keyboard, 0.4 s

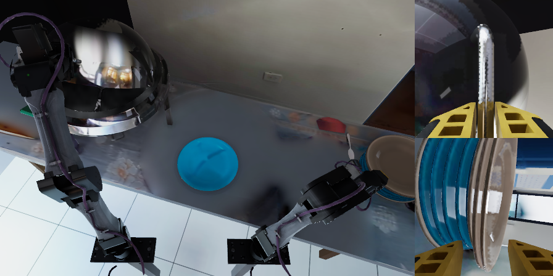R 630 824 387, 86 27 44, 23 -96 14, 37. L -411 484 616, -22 45 87, 13 -87 48, 13. Camera 941, 2 83 56, 100 -2 0

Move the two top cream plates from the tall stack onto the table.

R> d2 f1 w1 z9 L> d12 r9 w42 i5 l2 x13
